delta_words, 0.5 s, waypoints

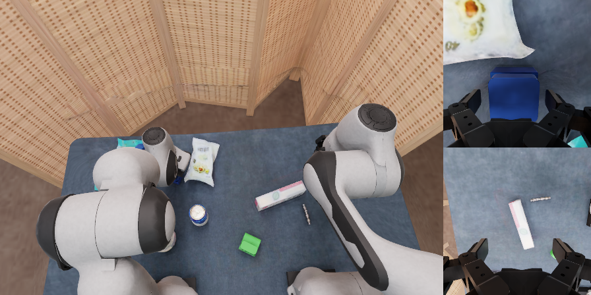R 278 783 274, -2 100 4, 5 4 -100, 85. L -211 1070 367, 1 100 0, -33 0 -95, 85. Camera 1122, -1 91 40, 100 1 0

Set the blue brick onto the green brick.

L down 26 tipaway 0 open 1
